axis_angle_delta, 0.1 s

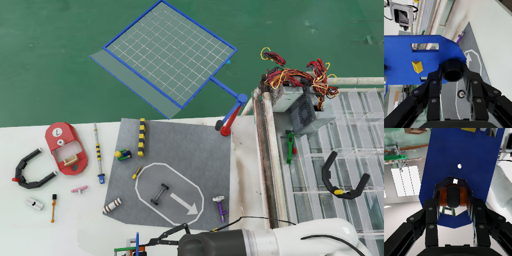R 351 110 299, -13 98 -17, -99 -11 12, 36. L 295 161 167, 40 -87 -29, -35 15 -93, 29. Camera 447 23 918, 34 -3 -94, 3 -100 4

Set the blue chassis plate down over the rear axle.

right position: -1.1 -0.1 1.3; rotation: 0.06 1.00 0.07 6.9; gripper: 0.0
left position: 0.0 0.3 1.1; rotation: 0.30 -0.90 -0.31 4.9; gripper: 0.0
